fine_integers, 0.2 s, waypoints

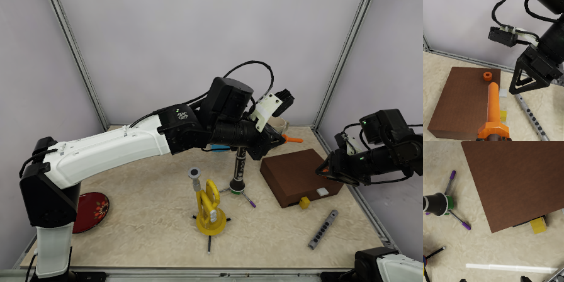R 216 -319 218, 46 34 -82, -9 -90 -42, 37. L 208 -153 352, 32 -87 -38, -94 -35 0, 9. Camera -170 7 659, 77 0 -64, 0 -100 0
21627,-31850,21771,-26524,2587,-6225,3678,20823,-15317,35205,17939,-12507,12020,933

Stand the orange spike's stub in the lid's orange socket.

19499,-30271,27144,-24342,5926,-3139,3616,20825,-15320,35196,17969,-12502,12022,256
